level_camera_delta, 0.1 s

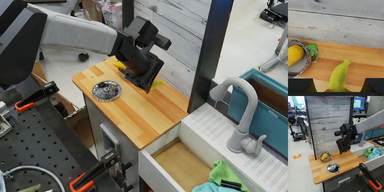R -2 571 599, 36 83 44, 75 3 -67, 27. Camera 626, 0 71 71, 100 0 0

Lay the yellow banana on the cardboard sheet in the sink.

R516463469503500499495
